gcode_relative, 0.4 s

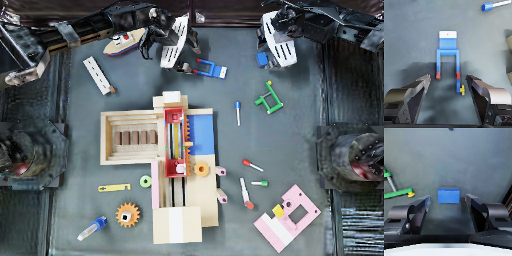R 303 -219 50, -1 0 -100, 96 28 -1, 60. L 287 -4 36, -14 -47 -87, -97 25 2, 61. Camera 0 1 699, 12 0 -99, 1 -100 0

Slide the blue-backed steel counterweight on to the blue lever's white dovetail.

T1 G91 G1 X0.0 Y0.0 Z0.0 A0.0 B0.0 C0.0 S61.2
T2 G91 G1 X-1.1 Y-2.9 Z-6.3 A0.0 B0.0 C0.0 S61.2
